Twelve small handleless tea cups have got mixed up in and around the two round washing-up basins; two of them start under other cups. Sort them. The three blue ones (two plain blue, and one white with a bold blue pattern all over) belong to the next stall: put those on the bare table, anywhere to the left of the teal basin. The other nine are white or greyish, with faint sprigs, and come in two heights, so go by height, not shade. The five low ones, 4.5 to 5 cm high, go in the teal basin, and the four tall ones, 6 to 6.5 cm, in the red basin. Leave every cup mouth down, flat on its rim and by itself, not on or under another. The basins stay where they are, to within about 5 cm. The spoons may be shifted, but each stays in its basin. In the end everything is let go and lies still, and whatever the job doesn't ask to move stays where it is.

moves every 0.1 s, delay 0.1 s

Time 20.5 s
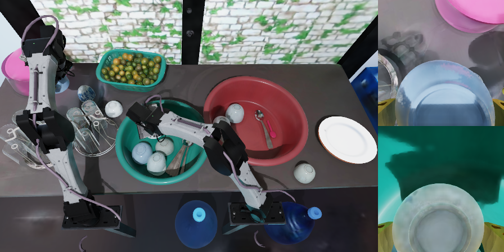C559 R464706369488589545597501525075 L362667400446580525527489596083

R504503507503503499490 L460528505502491496490
R505499505502502499490 L479539501499493495490
R504497506503502499490 L492552501496495494490
R503497505503502499490 L498566498494496495490
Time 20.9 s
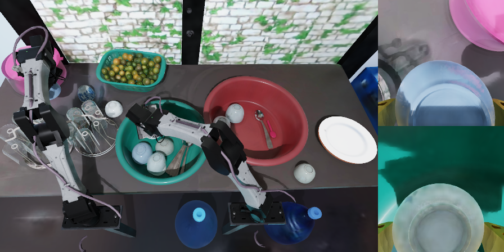C559 R464708369488589545597501525075 L352682402448583518520491598083

R503497505503502500490 L498574498494497496490
R503497505 L500564497494499498490
R502497503 L502550496493500499490
R501496502 L501524498496500500490
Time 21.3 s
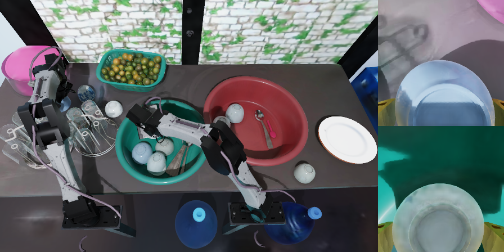C559 R465708370489588546597499524075 L353706401451586510518499598083

R500496501 L500507501
R500496501 L499498501
R500496500 L499496501
R499496500 L499496500
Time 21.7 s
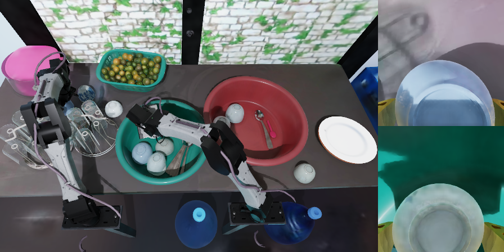C559 R465708370490588547597499523075 L353709401451587509519500598083

R499496500 L499496500
R499496500 L498496500
R499495500 L498496500
R499496500 L498496500
R499496500 L499496500
R499496500 L499497500
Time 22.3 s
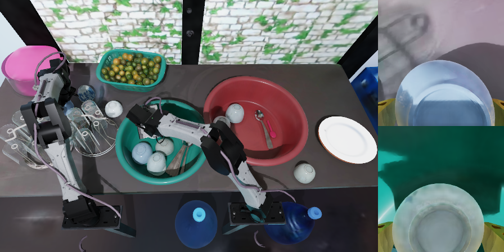C559 R465708370490588547597499523075 L353708401450586509519500598083

R499496500 L499497500
R499496500 L500497500
R499496500 L500497500
R500496500 L500497500
R500496500 L500497500
R500498500 L500497501
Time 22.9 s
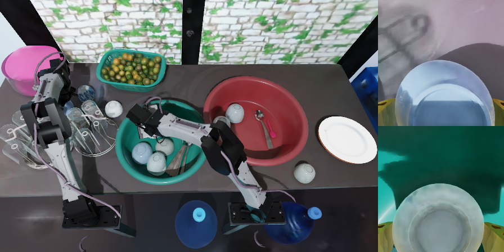C559 R465707370489587547597500523075 L353709401450586509519500598083

L500497501
L500497501
L500497501
R501507498 L498506500500500500490
R503512497 L496515499499501500490
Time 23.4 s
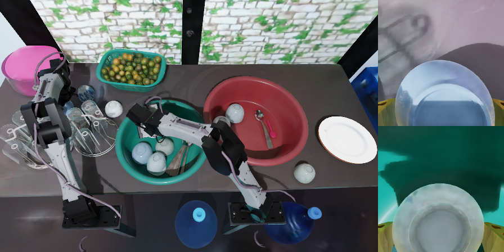C559 R465707370488587548597500523075 L353709401450586509519500598083

R504522496499500498490 L496519498
R504528496498500497490 L498521495497501499490
R503526498 L498516496497500499504
R503527498 L498512496497500499500
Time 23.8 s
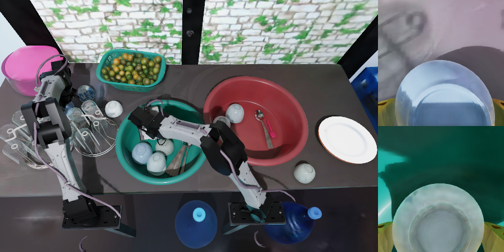C559 R465711370488587548597501523075 L353712402450586510519499598083

R503525498498500497504 L497510496497500499514
R503522497498500497500 L497510497497501499511
R503521497498500496500 L497511497497501499508
R504520497498500496500 L498511497
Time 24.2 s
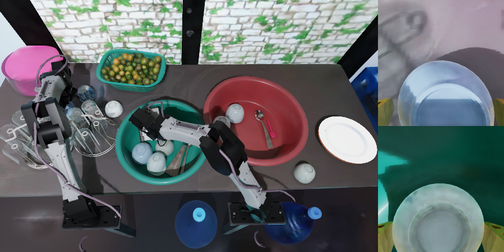C559 R465713370487587548597501523075 L353712401450586510519499598093

R503519498498500496500 L498511497
R504519498498500496500 L499510497
R503517499498500497516 L500510498
R503514499498500497516 L501509499
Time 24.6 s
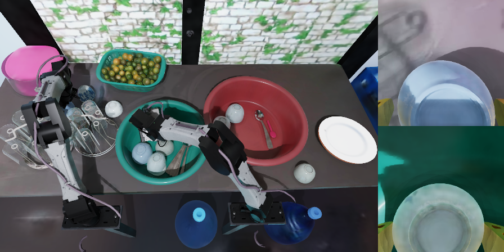C559 R466715369489587547597500523081 L353712401450586510520500598093

R502508499499500498509 L500507499
R501506499 L500503500
R501503499
hold
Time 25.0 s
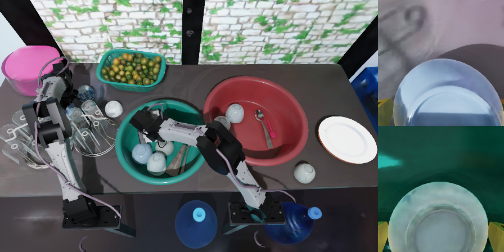C559 R466717369490588547597499523090 L353714401450586509520502598093

L499473503504499501500
L498448506507500502500
R496477503501500503500 L498424507509500503500
R492453505503500506500 L497406507510501505500
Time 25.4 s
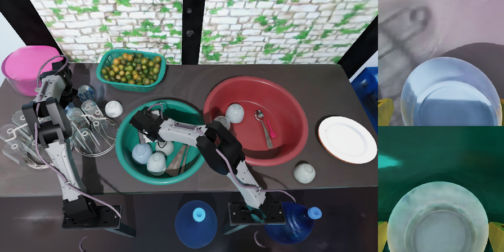C559 R467717369491588546597498523090 L353709400451587507520504598093

R489434499503500507500 L500396506516503509500
R485418495504500510500 L503393506522505513500
R489413476496509512500 L504394501524505515500
R491415457489516514500 L504400495522505515500
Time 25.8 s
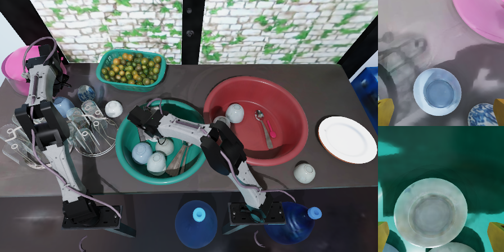C559 R469705366496590542598494520090 L352681403444580524523487596093

R492434440480530513500 L504430495514503509500
R495453432473541511500 L503459496505501503500
R492475434475543511500 L503479499
R489499435477540510500 L501485503503500501500
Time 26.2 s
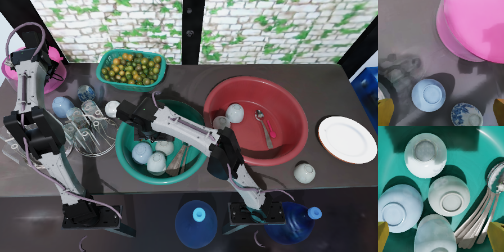C559 R471687346503597522599499489090 L352665401440573533526479594093

R492508443483526505500 L501493502
R496507453489513502500 L502495502
R502504474494506501500 L502496502
R504497491498503502500 L502495502
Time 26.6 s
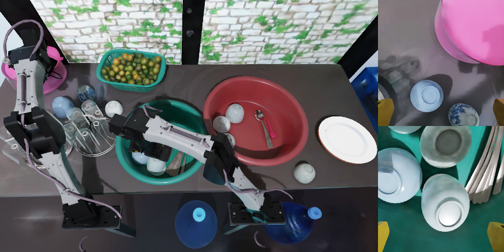C559 R470694331508599508595495470090 L352664402440573533526478594093

R502488499500502505500 L502495501
R500484499500501506500 L502495501
R499482498500500506500 L502497501
R499482498500500506500 L501497501
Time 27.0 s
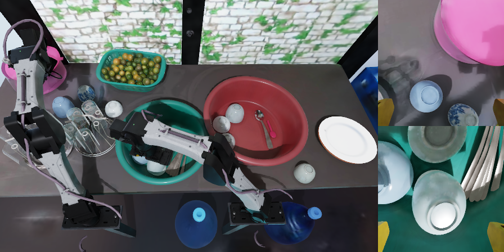C559 R470695331508599508595494470090 L352664402440573534526478594093

R499482498500500506500 L501498500
R499483498500500505500
R499485498500500505500
R499492499
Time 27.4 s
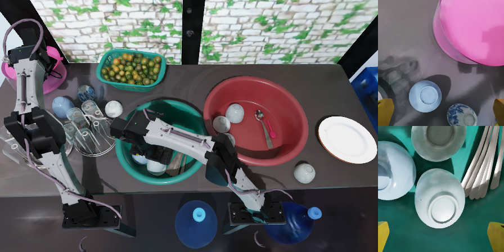C559 R470692331505600509595498470090 L352663402440572534526478594093

R499497499
hold
R501502500
hold
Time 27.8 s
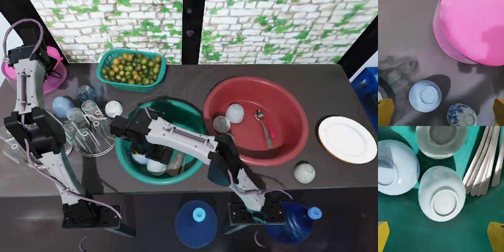C559 R470690330503600508595500470090 L352663402440572534526478594093

R501502500
hold
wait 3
R500507500
R501515499
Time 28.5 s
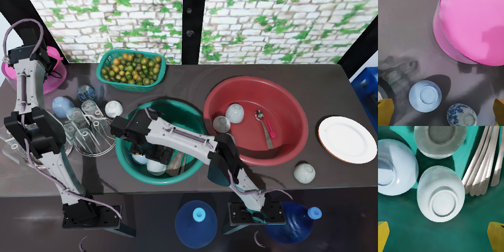C559 R469692330503600508595500470090 L352663402440572534526478594093

R502526497501500499500
R503532496
R503532496
R504530497500500497500
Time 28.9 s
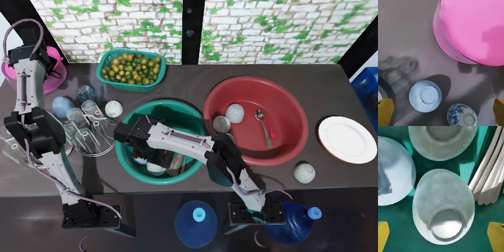C559 R470703330503600508595500470090 L352663402440572534526478594093

R502518500501500499500
R500511502
R500506501
R500503500
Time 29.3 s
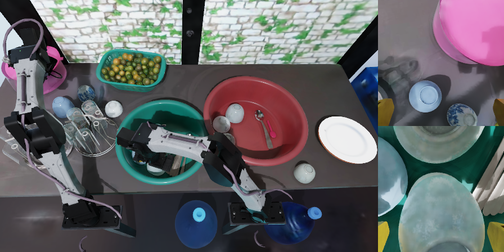C559 R470708330503600508595500469090 L352663402440572534526478594093

R500502500
R501502500
hold
hold
hold
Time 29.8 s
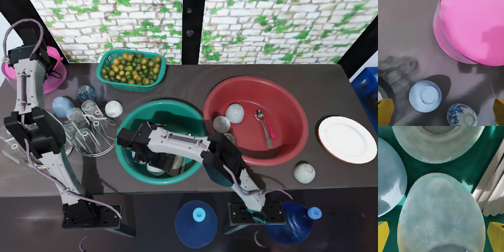C559 R470708330503600508595499469090 L352663402440572534526478594093

hold
R500501501501500500460
R500501501500500500460
R500501500500500500474
R500501500500500500477
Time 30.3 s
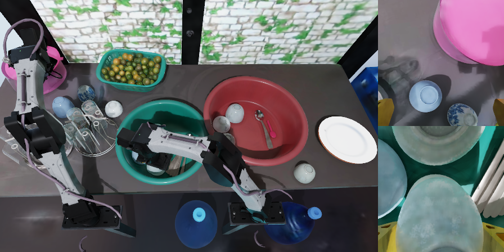C559 R470708330503600509595500469066 L352664402440573534526478594093

R500501500500500500477
R500501500500500500477
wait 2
R498482501501500502490
R496463502502500505490
R495451502501500505490
R493442503502500505490
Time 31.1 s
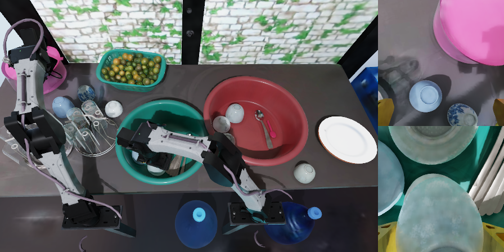C559 R472704330505600508595497470066 L352664402440573534526478594093

R507438507502500506490
R523441510502499505490
R544443512501495503490
R556442515501491504490
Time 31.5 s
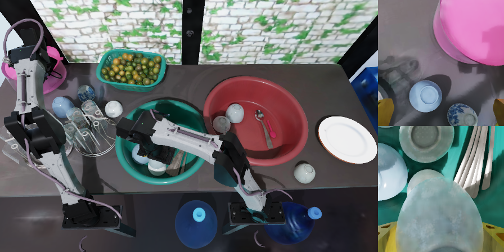C559 R478688331504600509595499469066 L352664402440573534526478594093

R567450514500484502490
R570458512500479501490
R572468511500474500490
R573474511500471500490
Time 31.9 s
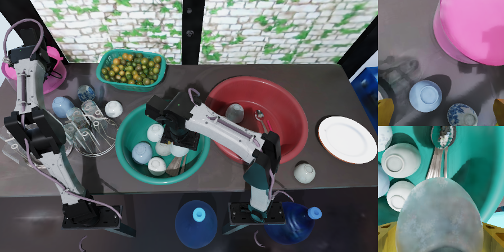C559 R501673337501599511598501482066 L352664402440573534526478594093

R574480511499469499490
R574485510499468498490
R572494512499470498490
R570499513500472499490
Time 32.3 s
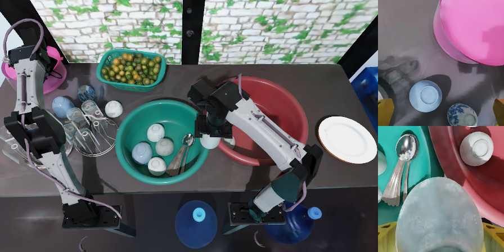C559 R528668342500599512600499503066 L352664402440573534526478594093

R569509513499477499490
R567514514500481500490
R563525513499489501490
R560533512499494502490
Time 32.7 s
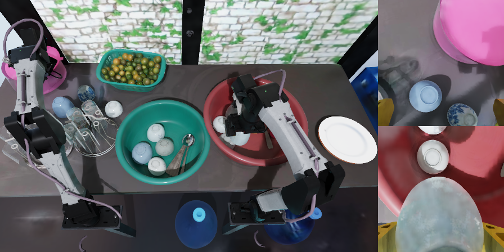C559 R555674347502599513599496511066 L352663402440573534526478594093

R551549510496502504490
R544561508494507505490
R529567504495507505490
R518570501495505505490
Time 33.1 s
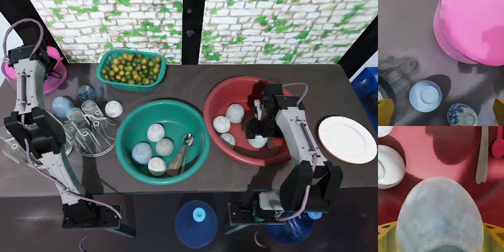C559 R574693351503599512600497500066 L352663402440573534526478594093

R505557497496501505490
R499545496496500505490
R495529499498499504490
R495521502499499502490
